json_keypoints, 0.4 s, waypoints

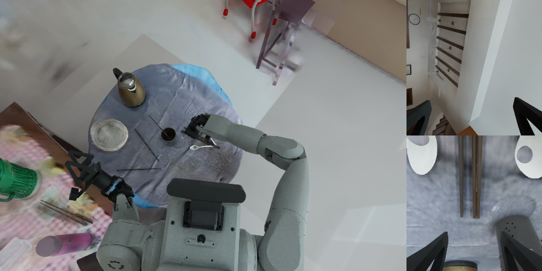R 575 110 80, 12 33 -94, -93 37 1, 58. L 232 436 619, 37 66 66, -52 -44 73, 89. Camera 70 9 1403, 34 2 -94, 10 -100 2
{"right": {"points": [560.7, 70.5, 192.8, 610.9, 95.1, 79.7, 538.7, 124.3, 80.8]}, "left": {"points": [187.9, 356.9, 540.6, 204.2, 411.7, 659.3, 260.4, 459.9, 579.3]}}

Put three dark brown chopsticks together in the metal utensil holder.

{"right": {"points": [577.5, 85.9, 144.3, 629.4, 109.1, 31.5, 556.5, 139.4, 31.8]}, "left": {"points": [187.9, 356.9, 540.6, 204.2, 411.6, 659.4, 260.4, 459.8, 579.5]}}
